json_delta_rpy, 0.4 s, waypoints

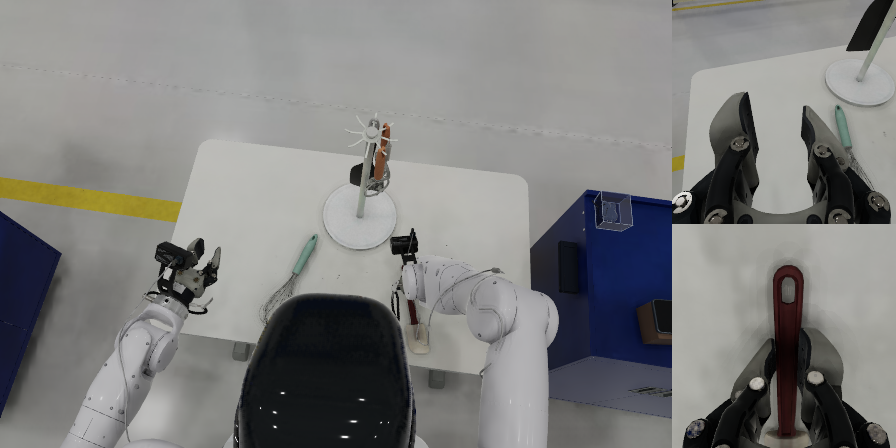R 487 -176 12, 25 5 -97, 18 -98 0, 18. L 463 296 260, 93 -34 -17, -34 -94 0, 35. Camera 78 -8 1292, 41 3 -91, 7 -100 0

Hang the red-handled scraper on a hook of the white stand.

{"right": {"position": {"x": -2.3, "y": -1.3, "z": 9.9}, "rotation": {"roll": 0.1, "pitch": -1.6, "yaw": 0.0}, "grip": 0.00}, "left": {"position": {"x": 0.0, "y": -0.1, "z": 0.2}, "rotation": {"roll": -0.1, "pitch": 0.0, "yaw": -0.1}, "grip": 0.32}}
